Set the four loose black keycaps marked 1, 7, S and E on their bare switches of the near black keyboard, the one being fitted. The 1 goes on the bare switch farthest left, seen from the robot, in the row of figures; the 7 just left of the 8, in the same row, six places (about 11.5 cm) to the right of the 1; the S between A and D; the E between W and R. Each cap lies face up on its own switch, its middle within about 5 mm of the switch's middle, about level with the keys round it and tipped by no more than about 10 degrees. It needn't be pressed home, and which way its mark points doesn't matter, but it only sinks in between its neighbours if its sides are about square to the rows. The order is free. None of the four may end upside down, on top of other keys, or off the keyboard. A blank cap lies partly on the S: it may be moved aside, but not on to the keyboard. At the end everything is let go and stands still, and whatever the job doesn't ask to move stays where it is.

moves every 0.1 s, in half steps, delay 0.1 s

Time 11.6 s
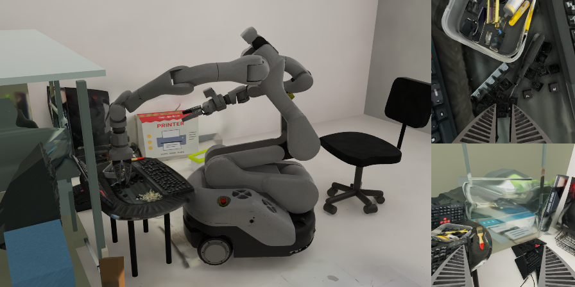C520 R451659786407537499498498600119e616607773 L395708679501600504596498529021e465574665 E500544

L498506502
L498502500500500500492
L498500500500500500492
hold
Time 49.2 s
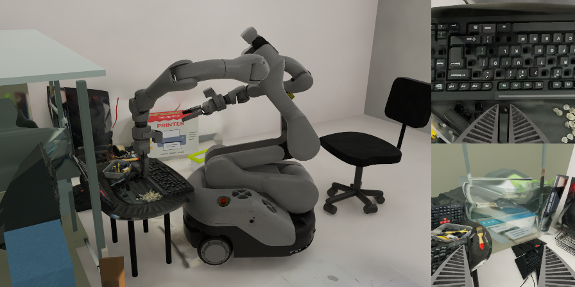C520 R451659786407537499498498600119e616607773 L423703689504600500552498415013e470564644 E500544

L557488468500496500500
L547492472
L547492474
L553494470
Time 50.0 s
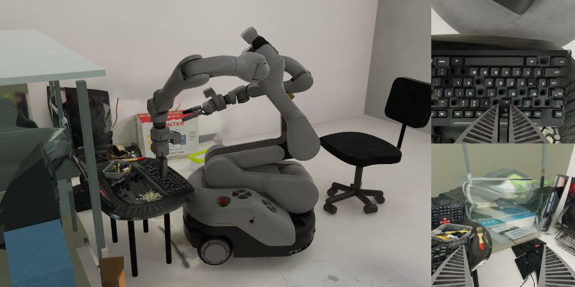C520 R451659786407537499498498600119e616607773 L444702679504600500553497415013e479558627 E500544

L523494487
L516498491502496502500
L514502491
L514504493
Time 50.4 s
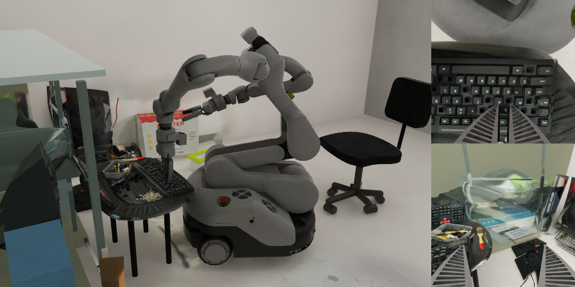C520 R451659786407537499498498600119e616607773 L450702676504600500554498416013e483557623 E500544

L508502494
L502504496
L496508500
L496510500
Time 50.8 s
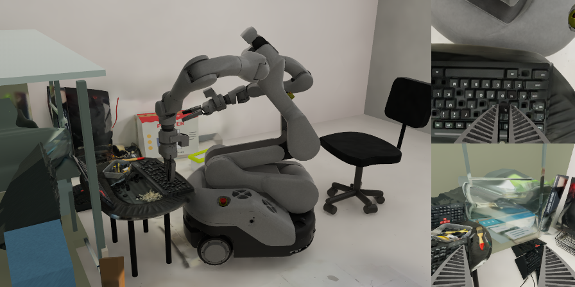C520 R451659786407537499498498600119e616607773 L452704675504600501554499416013e484558621 E500544

L498512498
L498508498
L498506498
L496506498
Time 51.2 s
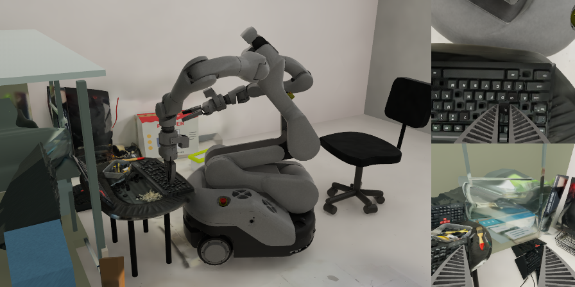C520 R451659786407537499498498600119e616607773 L452705675504600501554499416013e484559621 E500544

L496506498
L498504500
hold
hold
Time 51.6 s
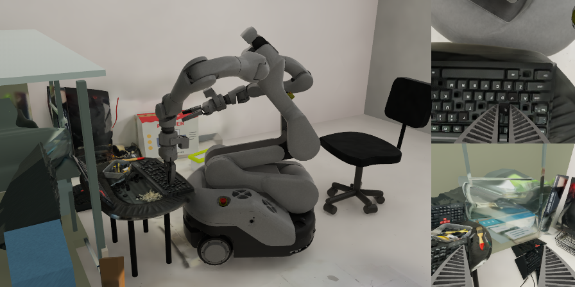C520 R451659786407537499498498600119e616607773 L452706675504600501555499416013e483559622 E500544

hold
L498500500498498500515
L498500500498498500515
L500498500500500500510
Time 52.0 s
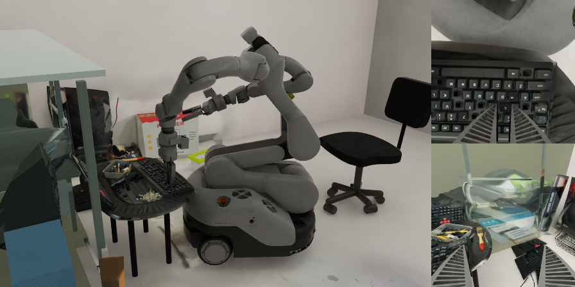C520 R451659786407537499498498600119e616607773 L452706674504600500555498416024e483559622 E500544

hold
L498498504
L498498504
L498498504
L498484504
L498470504
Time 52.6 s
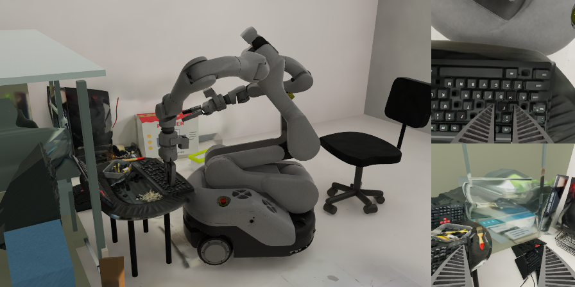C520 R451659786407537499498498600119e616607773 L451706674503600500555498417027e484559621 E500544

L486472493500482500500
L475478487502466500500
L451486474502446502500
L441494466500430502500
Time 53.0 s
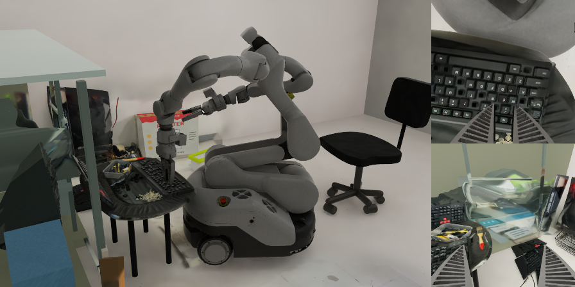C520 R451659786407537499498498600119e616607773 L447702672504600501572498430027e485558620 E500544

L442502460500424500500
L444504460500426500500
L442504458500426500500
L444504460500426500500e492534502
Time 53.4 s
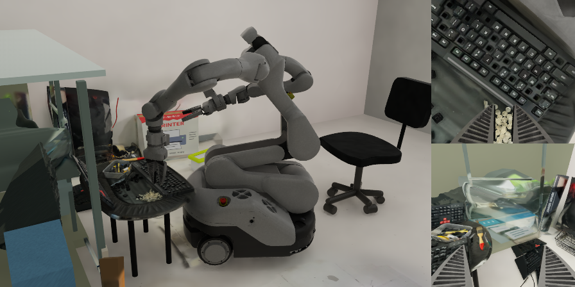C520 R451659786407537499498498600119e616607773 L434702665502600503597498477027e485562620 E500544

L446504460498426500500e488538504
L456512456498426498500
L458512460500430498500
L455508464500434498500
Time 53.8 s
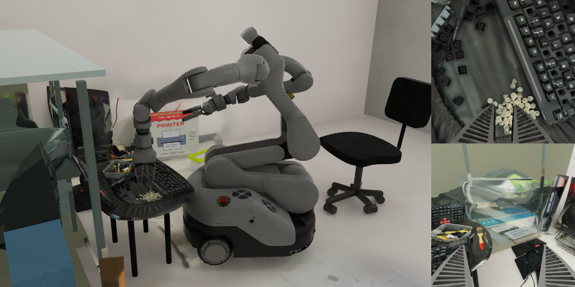C520 R451659786407537499498498600119e616607773 L421702657500600503596499528027e482568622 E500544

L467508473500446498500
L477510483500458498500
L486518491500476498500
L492524496500488500500
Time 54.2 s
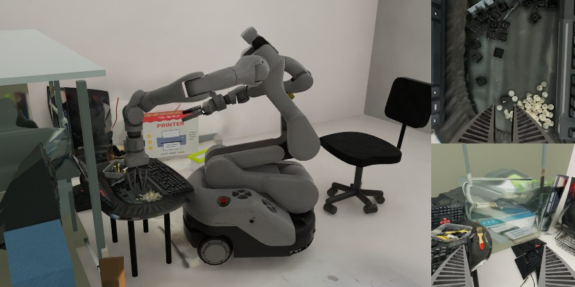C520 R451659786407537499498498600119e616607773 L415704651500600503584499554027e479572624 E500544

L496524504
L500522506
L498512510
L495502514
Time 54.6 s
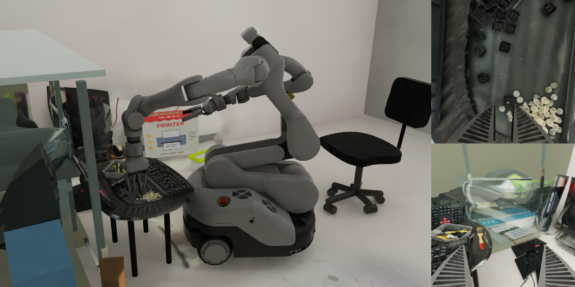C520 R451659786407537499498498600119e616607773 L415709650500600502582499558027e478575626 E500544

L494496512
L496496512
L496496512
L496496512
L496496508
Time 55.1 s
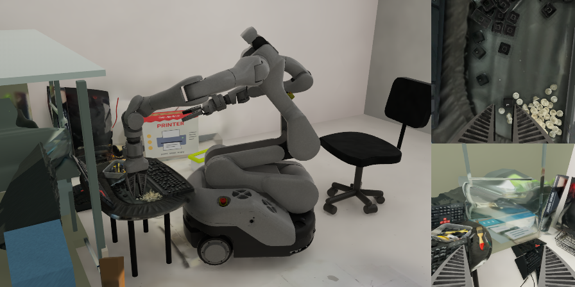C520 R451659786407537499498498600119e616607773 L415709651499600502582499558027e478575626 E500544

L498498506
hold
hold
hold
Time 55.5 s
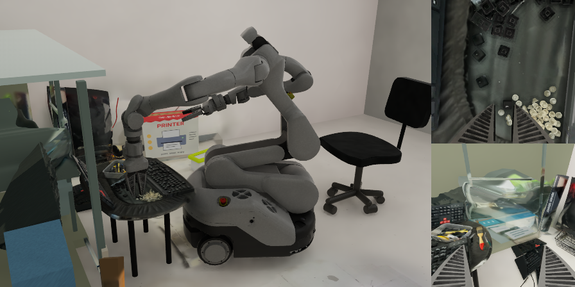C520 R451659786407537499498498600119e616607773 L414709651499600503582499558027e478575626 E500544

hold
L500504500
L498508500502498500500
L500510500
L500510498
L500508498
L500508498
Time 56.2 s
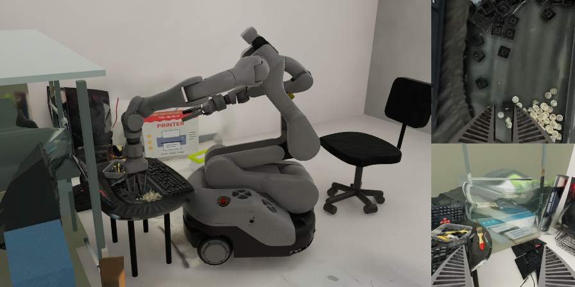C520 R451659786407537499498498600119e616607773 L414710652499600504581498558027e478576626 E500544

L500508498
L500506498e494494508
Le494492508
L498500494
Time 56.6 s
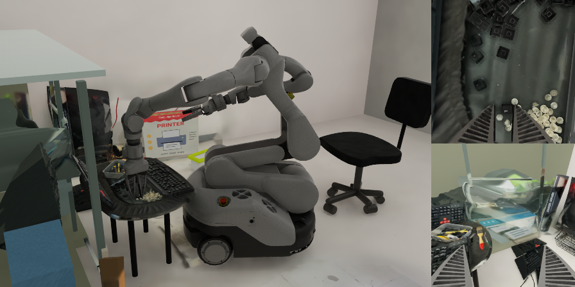C520 R451659786407537499498498600119e616607773 L414711652499600505581498558027e478576627 E500544

L500502494
L504504492
L504504494
L502502496
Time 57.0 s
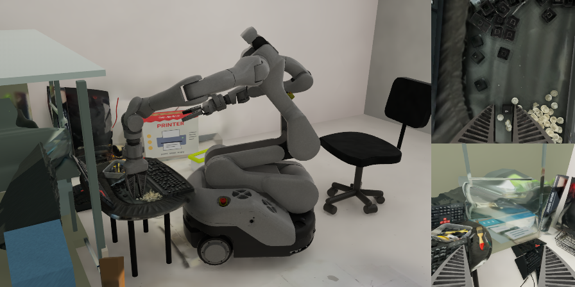C520 R451659786407537499498498600119e616607773 L414711652499600504581498558027e477575627 E500544

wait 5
L500502500
L500504498
L498504498
L498504498
L496506500
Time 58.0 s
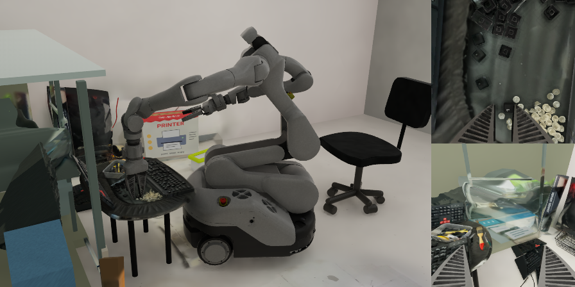C520 R451659786407537499498498600119e616607773 L414711651499600504581499559027e477575627 E500544

L496506500
L498506500
L500504498e494498508
L500504498e494498508
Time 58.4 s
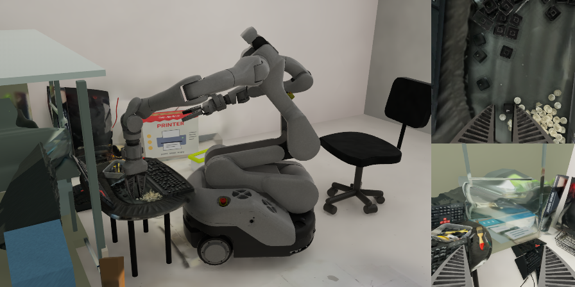C520 R451659786407537499498498600119e616607773 L414712651500600504581498559027e477575628 E500544

L500500500 B500500500
L500500500
L508496504
L508496504
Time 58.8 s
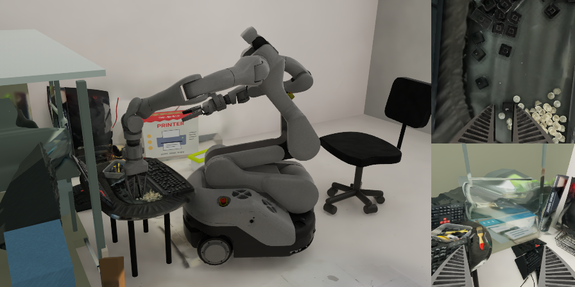C520 R451659786407537499498498600119e616607773 L415711651499600504581498558027e477574627 E500544

L502496502
hold
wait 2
L496498502500496498500
L494498502500492498500
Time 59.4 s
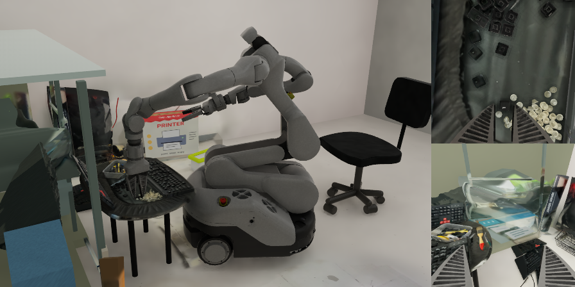C520 R451659786407537499498498600119e616607773 L415711651500600504581498559027e477574627 E500544

L492498504
L494502502
L498502502
hold
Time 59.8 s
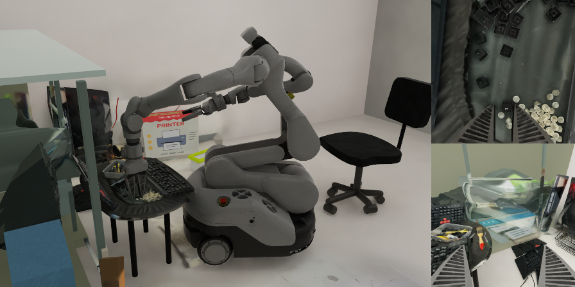C520 R451659786407537499498498600119e616607773 L414711651500600503579498561027e476574628 E500544

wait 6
L498502500
L498504500
L498504500
L498504500
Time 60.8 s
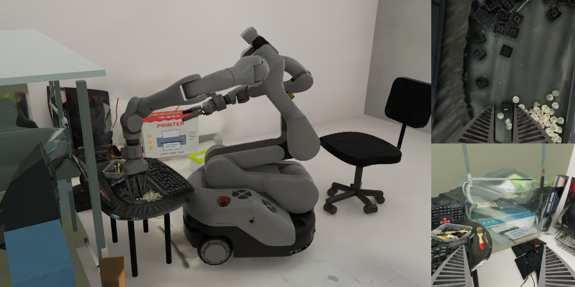C520 R451659786407537499498498600119e616607773 L414711651500600504579498561027e476575629 E500544

L496504500
L496504500
hold
hold
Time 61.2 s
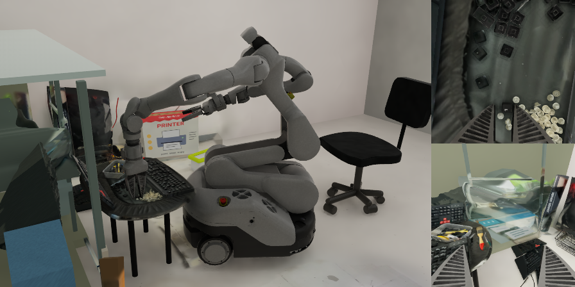C520 R451659786407537499498498600119e616607773 L414711651500600504579497561027e476575629 E500544

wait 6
L498502502500502500483
L498502502500502500483
L496502498500502502492
hold
